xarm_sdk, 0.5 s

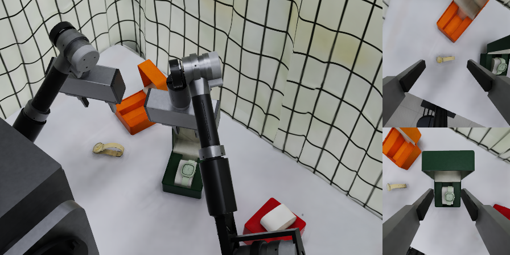R 498 15 176, 27 13 -95, 44 -90 0, 41. L 412 218 198, 23 11 -97, 42 -91 0, 64. Camera -55 -454 1092, 48 40 -78, 64 -77 0
right.set_servo_cartesian([497.5, 15.0, 176.0, -179.8, -17.3, 26.3])
right.set_gripper_position(430)
left.set_servo_cartesian([411.5, 218.5, 197.9, 179.9, -14.9, 25.2])
left.set_gripper_position(662)

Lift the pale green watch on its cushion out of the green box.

right.set_servo_cartesian([489.0, 10.0, 177.1, -179.7, -17.5, 26.3])
right.set_gripper_position(662)
left.set_servo_cartesian([411.5, 218.5, 198.0, 179.9, -15.0, 25.2])
left.set_gripper_position(664)
